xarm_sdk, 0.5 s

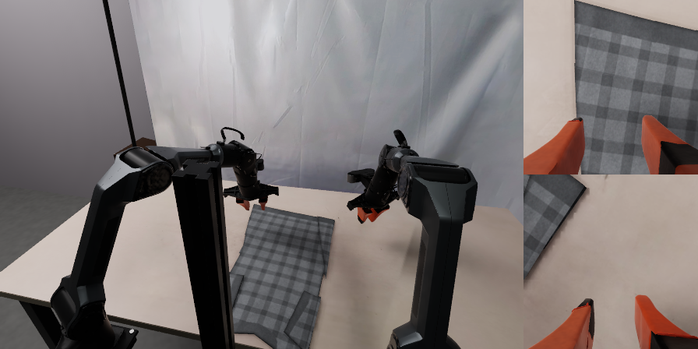R 449 -285 95, 18 9 -98, 47 -88 0, 31. L 441 52 101, 37 -10 -93, 4 -99 12, 43. Camera -272 -95 620, 86 15 -49, 17 -98 0
right.set_servo_cartesian([449.1, -284.7, 95.3, 179.9, -11.4, 28.4])
right.set_gripper_position(262)
left.set_servo_cartesian([441.1, 52.0, 101.4, 172.3, -21.0, 5.0])
left.set_gripper_position(368)

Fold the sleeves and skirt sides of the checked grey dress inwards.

right.set_servo_cartesian([450.7, -284.0, 88.7, 180.4, -11.4, 28.4])
left.set_servo_cartesian([532.8, 88.8, 64.6, 180.5, -28.9, 7.0])
left.set_gripper_position(374)
